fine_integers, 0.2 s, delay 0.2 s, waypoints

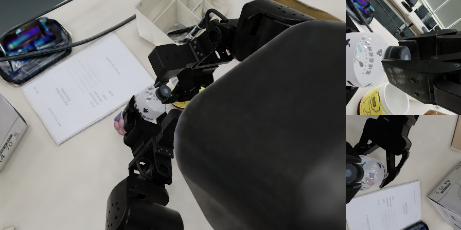R 404 -118 202, 29 46 -84, 95 -22 20, 31. L 434 -82 128, 80 -50 -34, -60 -59 -54, 66. Camera 73 119 944, 34 -26 -90, -61 -79 0
40435,-11789,20155,-21838,-18385,-8010,3105,43401,-8161,12754,-21294,14016,-17860,6573

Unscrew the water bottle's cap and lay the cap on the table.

40450,-11802,20171,-19394,-21844,-8532,0,43372,-8218,12826,-21309,13972,-17910,2483
